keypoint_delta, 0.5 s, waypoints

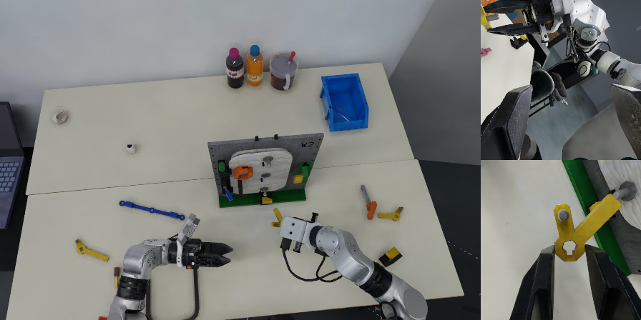R 99 906 255, -55 72 42, 29 -31 91, 23. L -50 838 169, 100 -2 -6, -5 -84 -54, 61. Camera 1017, -2 90 44, 100 2 0

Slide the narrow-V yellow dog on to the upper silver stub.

R478481484493398608512405568 L500500500500496497501504502
